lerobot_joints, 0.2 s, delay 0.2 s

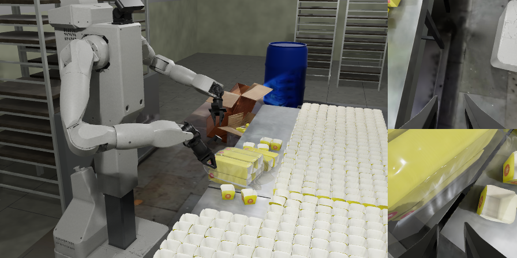R joints -36 -41 62 101 -56 -50 -14, 585 -51 119, 47 34 -81, 68 -73 8, 27. L joints -36 61 17 -99 8 -1 63, 382 480 119, 23 -54 -81, -96 -25 -10, 27. Torso joints -240. Base. Camera 1212 -1524 880, -41 84 -34, 90 44 0
{"right_j1.pos": -35.7, "right_j2.pos": -40.5, "right_j3.pos": 62.3, "right_j4.pos": 100.6, "right_j5.pos": -56.2, "right_j6.pos": -50.1, "right_j7.pos": -14.1, "right_grip.pos": 30, "left_j1.pos": -35.9, "left_j2.pos": 60.9, "left_j3.pos": 16.9, "left_j4.pos": -99.3, "left_j5.pos": 8.4, "left_j6.pos": -1.2, "left_j7.pos": 63.1, "left_grip.pos": 30, "t1.pos": -240.0, "forward.pos": 0.0, "left.pos": 0.0, "turn_left.pos": 0.0}

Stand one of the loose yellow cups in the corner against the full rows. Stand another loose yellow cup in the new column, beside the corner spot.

{"right_j1.pos": -35.7, "right_j2.pos": -40.5, "right_j3.pos": 62.3, "right_j4.pos": 100.6, "right_j5.pos": -56.3, "right_j6.pos": -50.2, "right_j7.pos": -14.1, "right_grip.pos": 30, "left_j1.pos": -35.9, "left_j2.pos": 60.9, "left_j3.pos": 16.9, "left_j4.pos": -99.3, "left_j5.pos": 8.4, "left_j6.pos": -1.2, "left_j7.pos": 63.1, "left_grip.pos": 30, "t1.pos": -240.0, "forward.pos": 19.4, "left.pos": 1.8, "turn_left.pos": -0.5}
